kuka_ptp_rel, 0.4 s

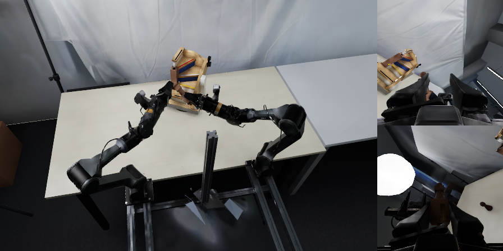R joints 46 76 -33 -14 -49 72, 238 19 341, 53 83 18, 53 -16 -83, 36. L joints -54 47 -36 -53 -25 -8, 229 104 417, 82 -55 17, -41 -34 85, 44. Camera -560 166 1146, 62 -12 -78, -18 -98 0

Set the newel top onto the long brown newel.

R: PTP_REL {A1 4.07, A2 -3.47, A3 -0.56, A4 3.91, A5 0.62, A6 5.12}
R: GRIP(23.1)
L: PTP_REL {A1 -6.42, A2 -3.50, A3 1.02, A4 -4.45, A5 -0.79, A6 -0.07}
L: GRIP(43.8)
